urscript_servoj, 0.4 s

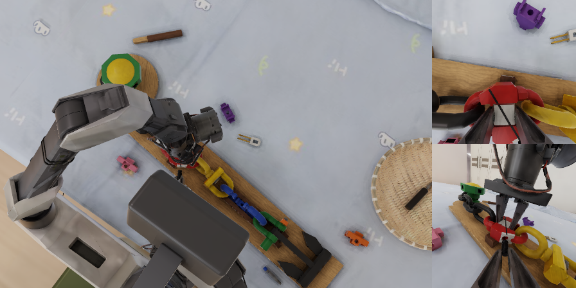R joints 75 148 -50 -89 -51 -18, 215 106 47, 82 40 -40, 53 -81 26, 10. L joints -36 113 -67 28 10 -40, 277 145 50, -1 -1 -100, 8 -100 0, 27. Camera 167 -38 1190, 15 11 -98, 58 -82 0
servoj([1.3024, 2.5872, -0.8694, -1.5563, -0.8926, -0.3197]) # right
rq_move(227) # right
servoj([-0.6264, 1.9778, -1.1725, 0.4892, 0.1820, -0.6912]) # left
rq_move(183) # left

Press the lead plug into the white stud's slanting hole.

servoj([1.2851, 2.5845, -0.8685, -1.5570, -0.8600, -0.3302]) # right
rq_move(255) # right
rq_move(255) # left
